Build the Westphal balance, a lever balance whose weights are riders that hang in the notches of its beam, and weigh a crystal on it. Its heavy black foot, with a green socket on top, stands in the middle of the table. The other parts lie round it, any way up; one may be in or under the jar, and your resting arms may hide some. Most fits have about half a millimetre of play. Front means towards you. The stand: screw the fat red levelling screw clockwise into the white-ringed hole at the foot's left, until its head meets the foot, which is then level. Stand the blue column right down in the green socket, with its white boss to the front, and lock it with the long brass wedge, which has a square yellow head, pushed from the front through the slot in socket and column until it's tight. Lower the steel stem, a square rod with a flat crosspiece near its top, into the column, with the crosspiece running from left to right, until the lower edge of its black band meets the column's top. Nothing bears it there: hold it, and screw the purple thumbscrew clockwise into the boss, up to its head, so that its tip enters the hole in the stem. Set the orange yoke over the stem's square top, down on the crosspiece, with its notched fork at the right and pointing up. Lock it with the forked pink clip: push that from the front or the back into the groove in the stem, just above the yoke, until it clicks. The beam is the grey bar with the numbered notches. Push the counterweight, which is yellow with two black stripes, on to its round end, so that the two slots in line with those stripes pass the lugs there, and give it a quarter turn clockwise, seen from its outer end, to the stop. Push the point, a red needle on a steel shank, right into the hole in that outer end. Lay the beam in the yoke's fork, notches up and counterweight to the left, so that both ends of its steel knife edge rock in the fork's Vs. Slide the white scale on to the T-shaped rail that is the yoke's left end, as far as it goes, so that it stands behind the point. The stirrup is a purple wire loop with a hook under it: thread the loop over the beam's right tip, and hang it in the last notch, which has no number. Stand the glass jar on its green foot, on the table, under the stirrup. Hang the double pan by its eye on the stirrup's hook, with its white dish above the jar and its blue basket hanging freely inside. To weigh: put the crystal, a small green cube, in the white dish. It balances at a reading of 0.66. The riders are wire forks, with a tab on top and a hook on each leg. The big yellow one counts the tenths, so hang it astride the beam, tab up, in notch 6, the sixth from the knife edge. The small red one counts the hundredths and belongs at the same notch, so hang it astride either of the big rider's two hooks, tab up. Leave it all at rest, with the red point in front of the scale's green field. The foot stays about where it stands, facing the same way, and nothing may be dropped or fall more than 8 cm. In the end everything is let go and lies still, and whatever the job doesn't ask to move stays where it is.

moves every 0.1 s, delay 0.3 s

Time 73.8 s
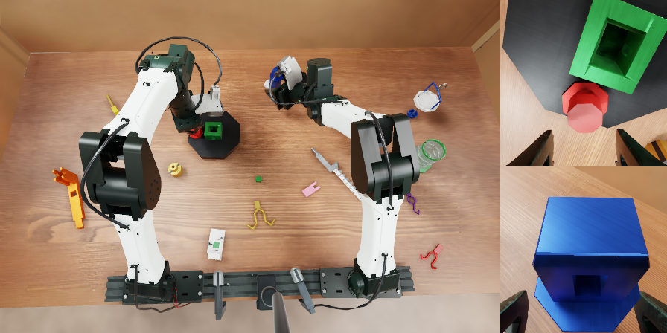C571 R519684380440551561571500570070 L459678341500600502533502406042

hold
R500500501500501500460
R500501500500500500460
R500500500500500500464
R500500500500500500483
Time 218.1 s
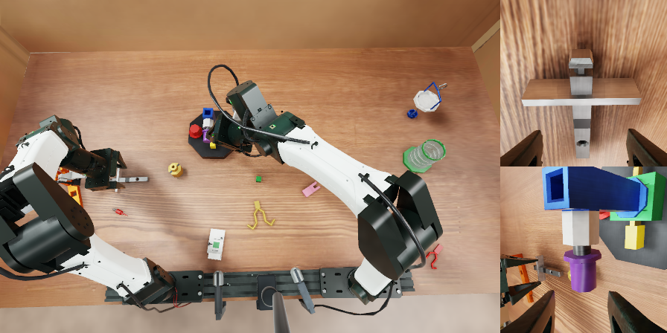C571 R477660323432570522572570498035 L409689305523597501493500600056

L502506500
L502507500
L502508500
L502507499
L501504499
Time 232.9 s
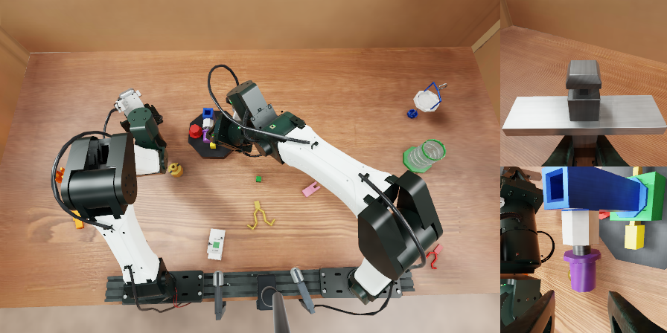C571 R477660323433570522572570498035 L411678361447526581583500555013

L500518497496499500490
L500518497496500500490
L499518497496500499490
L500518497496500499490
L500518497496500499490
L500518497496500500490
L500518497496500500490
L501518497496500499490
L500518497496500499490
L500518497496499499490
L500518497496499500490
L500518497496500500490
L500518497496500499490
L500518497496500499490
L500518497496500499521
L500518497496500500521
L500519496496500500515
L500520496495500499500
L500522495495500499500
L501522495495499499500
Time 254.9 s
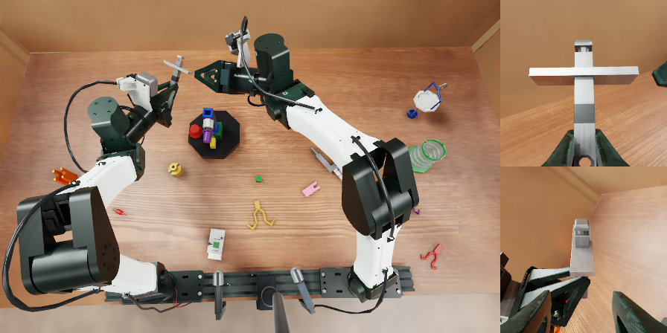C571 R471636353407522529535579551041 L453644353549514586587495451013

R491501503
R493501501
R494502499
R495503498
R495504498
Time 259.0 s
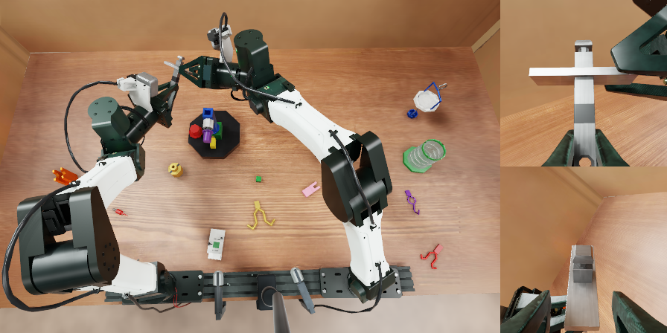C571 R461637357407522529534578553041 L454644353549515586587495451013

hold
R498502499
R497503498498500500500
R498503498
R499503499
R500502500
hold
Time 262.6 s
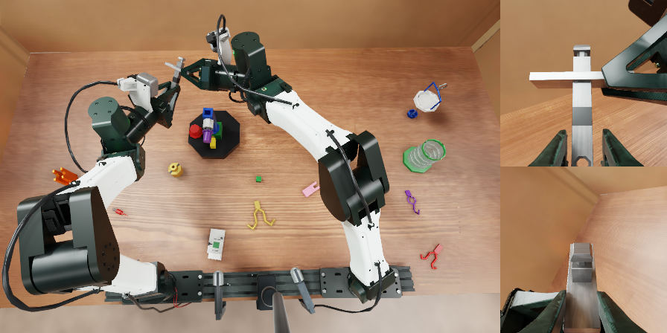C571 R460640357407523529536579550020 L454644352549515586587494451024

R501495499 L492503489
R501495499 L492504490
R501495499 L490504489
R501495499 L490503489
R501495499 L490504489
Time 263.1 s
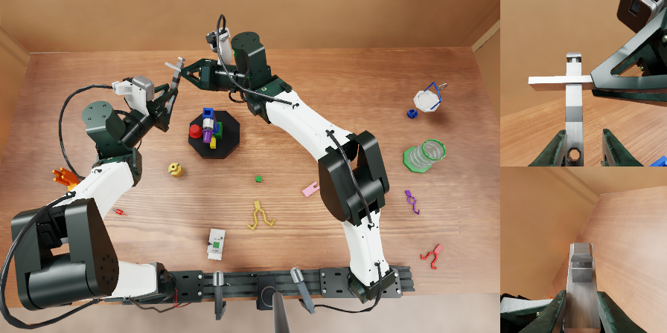C571 R460640357407523529535579550020 L453642349551514585586494450024

R501495499 L491505489
R501495499 L492505491
R501495499 L494504494
R501496499 L495504496
R501496499 L495505497
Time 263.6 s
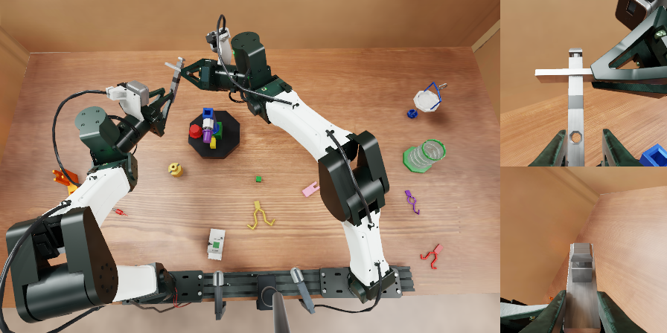C571 R460640357407523529535579550020 L451642345551514585586494450024

R501496499 L494506497
R501496499 L494506497
R501496499 L494506497
R501496499 L494506497
R500496499 L495506497
R501496499 L496504498
R501496499 L498501499
R501496499 L498501499
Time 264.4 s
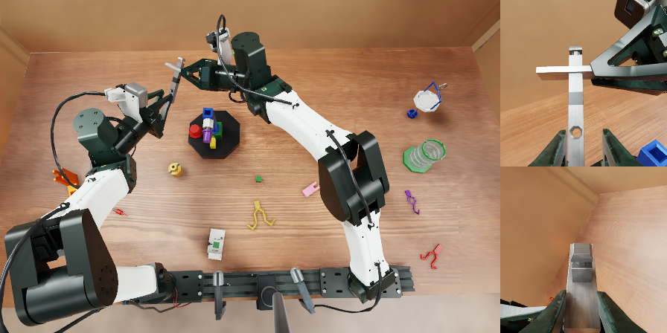C571 R460640357407523529535579550020 L450642344551514585586494450024

R500495499 L498501499
R500494500 L498501499
R500494500 L498501499
R500494500
R500494500
R500494500
R500494500
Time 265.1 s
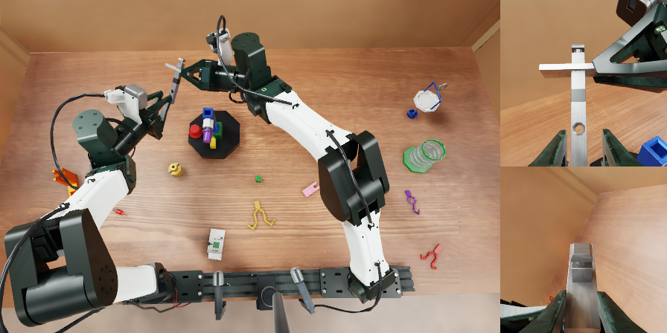C571 R460640357407524529536579550020 L450643344550515585587494450024

R500494500
R500494500
R500494500
R500494500
R500495500
R500495500
R500495500
R505491495510495499490 L511502490495496503500
R511487490518491497490 L521504480489493506500
R518483481530484494490 L534502468485487512500
R524482476538479492490 L540500464483484517500
R529485476543476490490 L533501468485482518500
R531490475546475489490 L520501477487480517500
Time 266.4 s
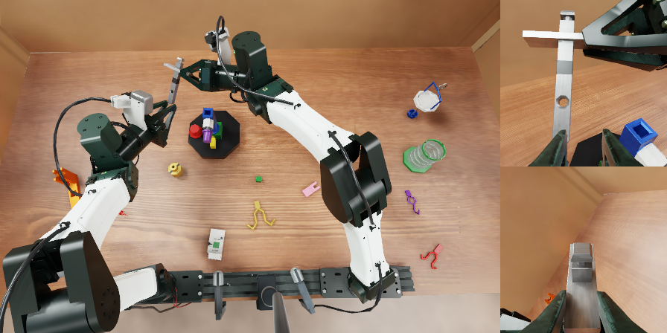C571 R461637355406522526534573559020 L454646338548527584588489454024

R529492473548474489490 L503500494493481512500
R528491472549473490490 L493491507500485506500
R520504479540477494490 L490484513504489502500
R513513488533482498490 L494485510504493500500
R508514495521489500490 L498484509504495500500
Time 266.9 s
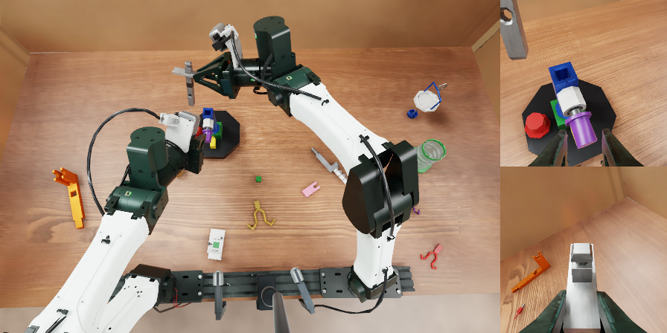C571 R471629345404526510519533593020 L470650322531555578593497465024

R506515496510493500490 L500485509504497499500
R505512498504496500490 L501485508503497499500
R505510499501497500490 L502485508503498499500
R505511499 L502485508503498499500
R505511499 L502485508503498499500
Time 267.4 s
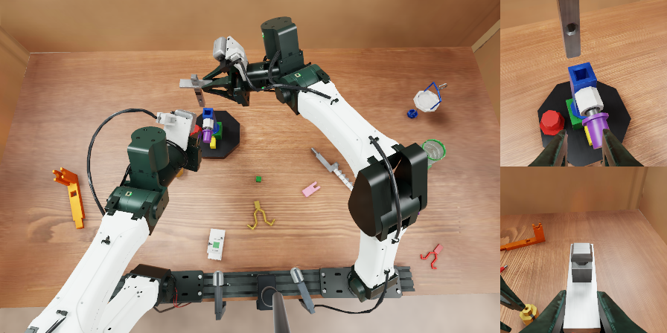C571 R475630341404527503503500600020 L467650323525555580596499470024

R505510499498498500490 L502486508503498499500
R505510499497498500490 L502485508504498499500
R505511499497498500490 L503485508503498499500
R505511499497498500490 L503486508503498499500
R505511500497498500490 L503486508503498499500
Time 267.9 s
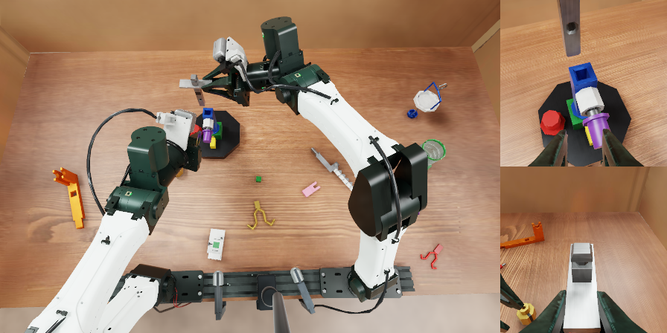C571 R475630341404527503502498600020 L467650323525555580596500471024

R505511500497498500490 L503486508503498498500
R505511500497499500490 L503486508503498498500
R505511500497499500490 L503486508503498499500
R505511500497499500490 L503486508503499499500
R506511500497499500490 L503486508503499499500
R506511500497499500490 L503486508503499499500
R506511500497499499490 L503486508503498499500
R506511500497499499490 L502486508503498499500
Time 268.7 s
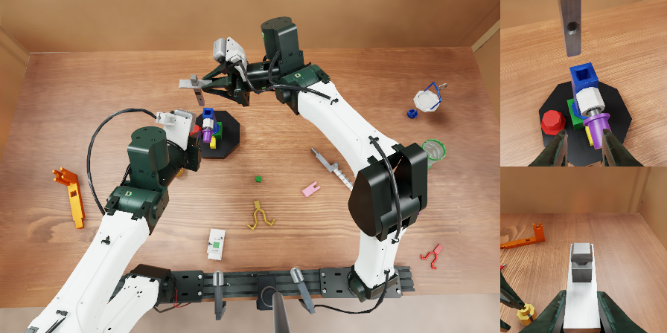C571 R474630341404526502502497600020 L467650323524555580596500471024

R505510500497499500490 L502490506503499499500
R505510500497499500490 L502493505
R505510500496499500490 L502493505
R506511500496499499490 L502493505
R506511500496499499490 L502493505
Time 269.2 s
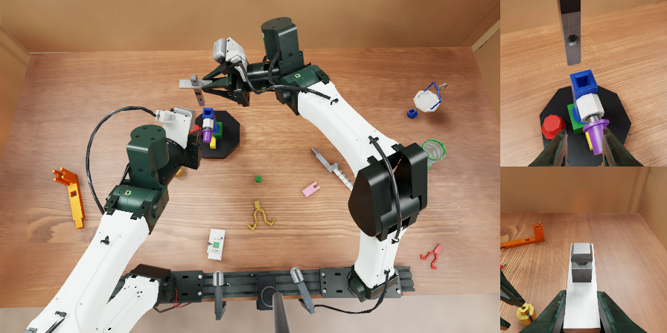C571 R474630341404526503502497600020 L467648324524554581596500471024

R505510500497499500490 L502493505
R505510500497499500490 L502493505
R505510500497499500490 L502494504
R505510500497499500490 L501496504
R506510500496499500490 L500499502
R506511500496499499490
R505511500496499499490
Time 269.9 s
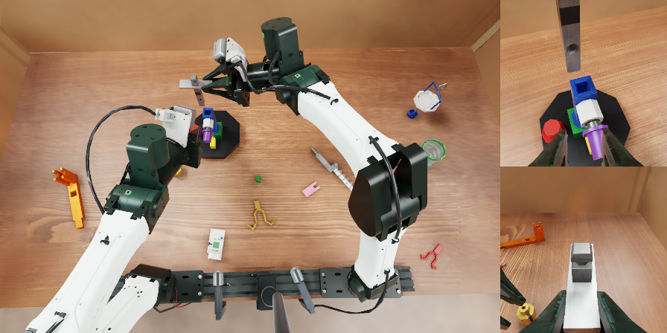C571 R474630341404526502502497600020 L468647325525552582596500471024

R504507500498499500490
R502503500
R502504500
R502504500
R502504500
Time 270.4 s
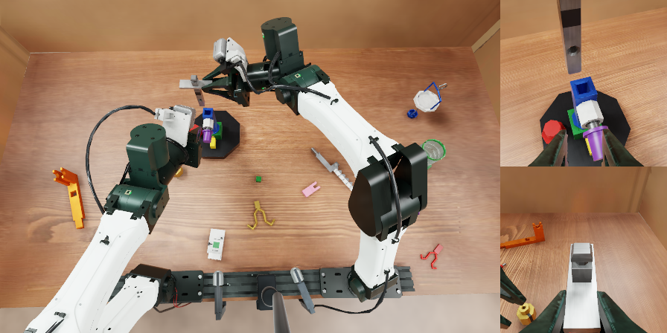C571 R475630341404526502502497600020 L468647325524552582596500472024

R502504500
R502504500
R502504500
R502504500
R502504501
R502504501
R501504501
R501504501
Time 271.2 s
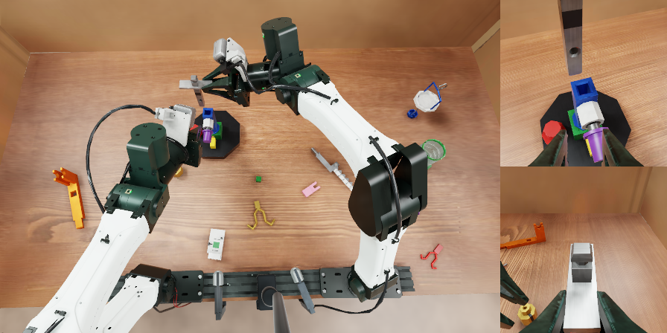C571 R475630341403526502501498600020 L468647325524552582596500472024

R501504501
R500504501
R500504501
R500504501
R500504501
R500504501
R501504501
R500504501
R500504501
R500504501
R500504501
R500504501
R500504501
R500504501
R501505501
R502507501
R503508501498500499490
R503510500
R502510500
R501509499
R500509499
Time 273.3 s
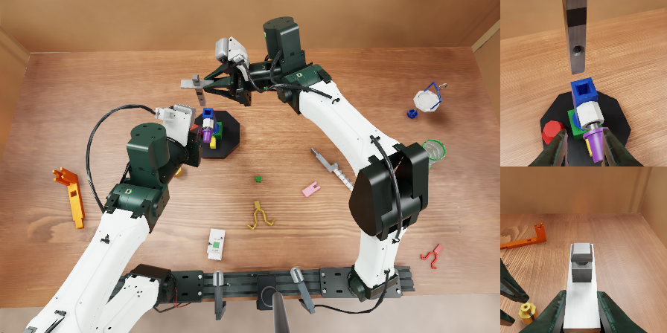C571 R475630341403526502501498600020 L468647325524552582596500472024

R500509499
R500509499
R500509499
R500509499
R500508499
R500506500
R500504500
R500504501
R500504501
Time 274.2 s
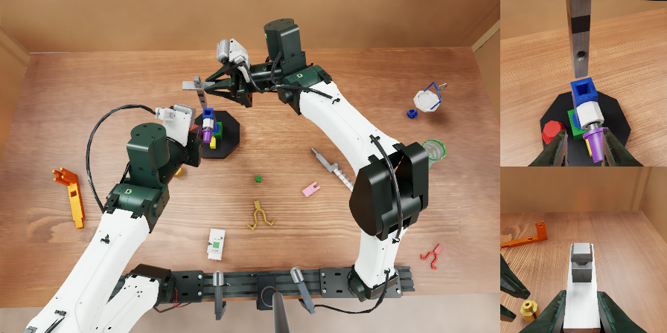C571 R476631341404527501501500600020 L468647325524552582596500472024

R500503500
R500504501
R500504501
R500503501
R500503501
R500503501
R500503501
R500503501
R500503501
R500503501
R500503501
R500503501
R499503501
R501506499500500499490
R502508498501500498490
R502507498
R502505499
R502506500502500499490
R502504500
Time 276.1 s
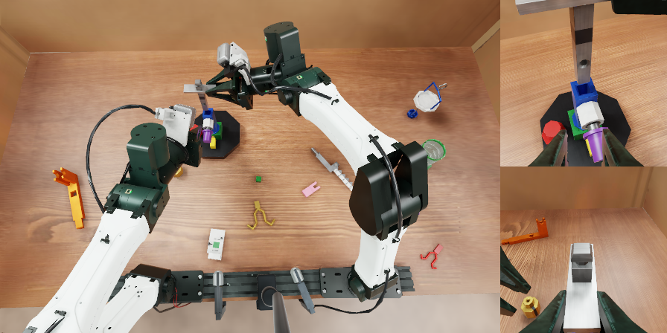C571 R476633341404527501500500600020 L468647325524552582596500472024

R501503501
R500505501
R500503501
R500502501
hold
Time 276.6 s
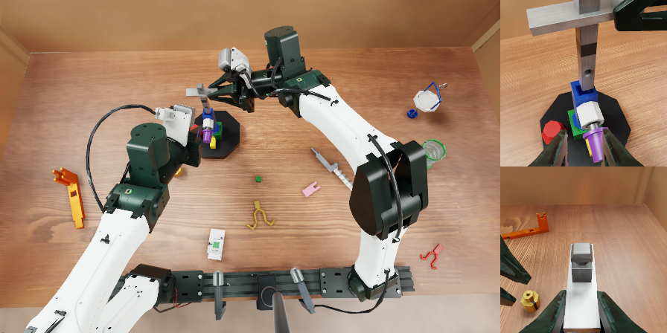C571 R477636340404529500500499600020 L468647325524552582596500472024

hold
hold
hold
hold
hold
hold
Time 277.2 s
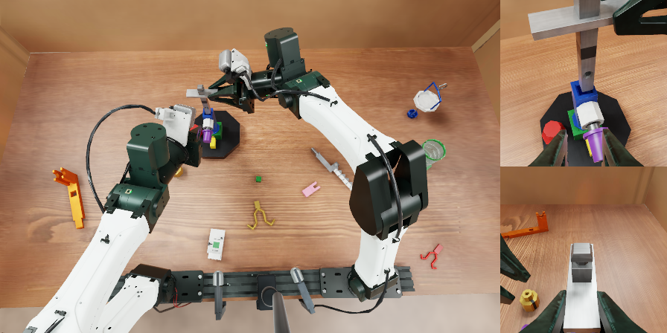C571 R477637340404528500500498600020 L468647325524552582596500472024

hold
R500501501
R500502501
R500502501499501500490
R500503501
R500503501
R500503501
R500503501
R500503501
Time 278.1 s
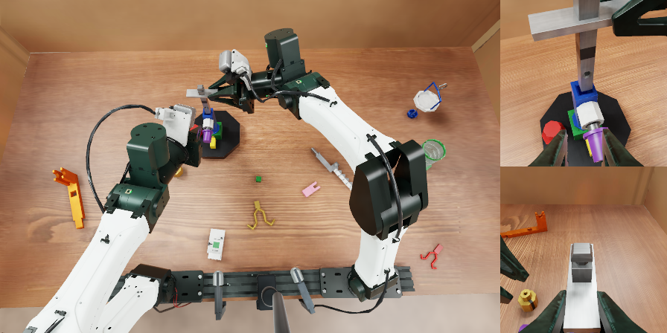C571 R477637340404528501500497600020 L468647325524552582596500472024

R500503501
R500504501
R500503501
R500502501
hold
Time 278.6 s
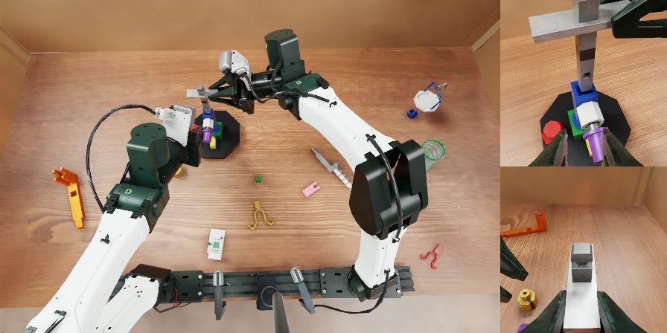C571 R477637340404528501500497600020 L468647325524552582596500472024

hold
hold
hold
hold
hold
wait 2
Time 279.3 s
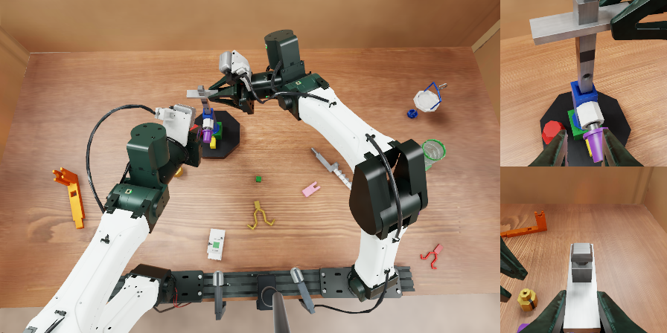C571 R477638340404528501500498600020 L468647325524552582596500472024

R500503501
R500504501
R500507501
R500510500499501500490
R500510500
R501511500
R501510500
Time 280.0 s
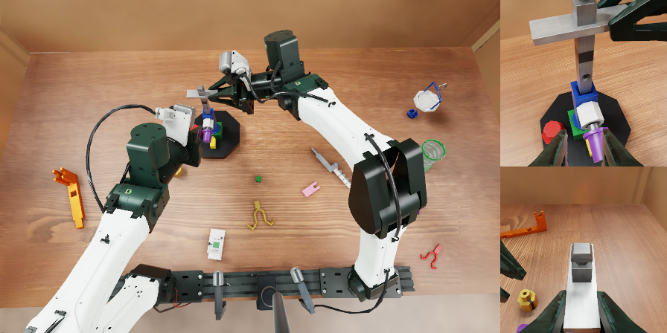C571 R477638341404528501500499600020 L468647325524552582596500472024

R501508500
R501509500499500499490
R501510500
R501509500
R501509500500501499490
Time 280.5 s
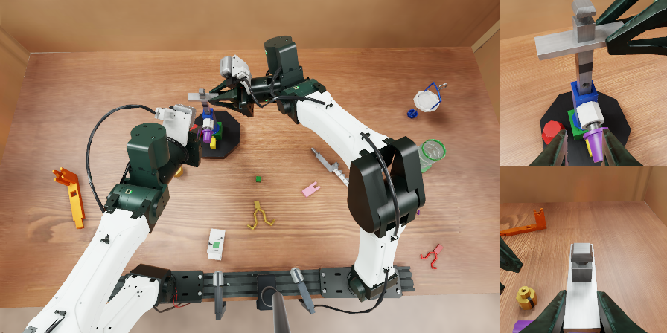C571 R477642341404527501501500600020 L468647325524552582596500472024

R501509499
R501509500
R501510500
R501511500
R501511500
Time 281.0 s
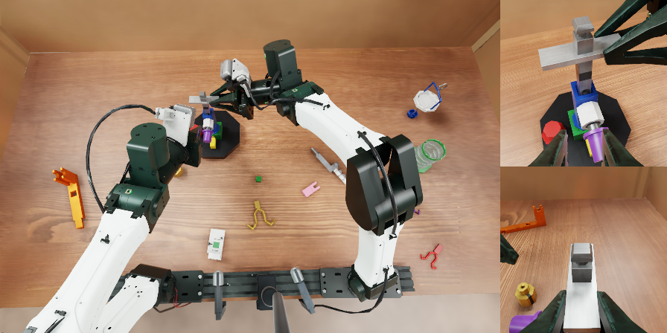C571 R477645341404528501501501600020 L468647325524552582596500472024

R501511500
R501511500
R501510500
R501510500
R501510500
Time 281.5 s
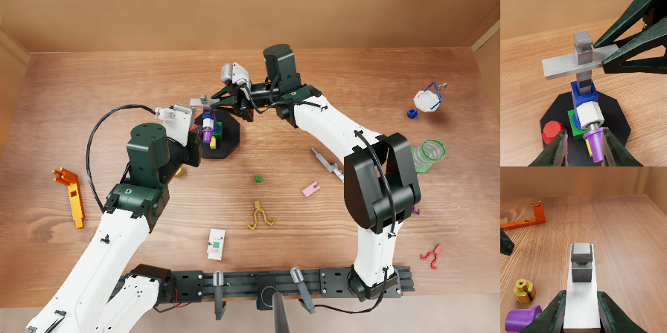C571 R477648341404528501501501600020 L468647325524552582596500472024

R501510500
R501508500
R501505500
R500500500
R500497500502500500490
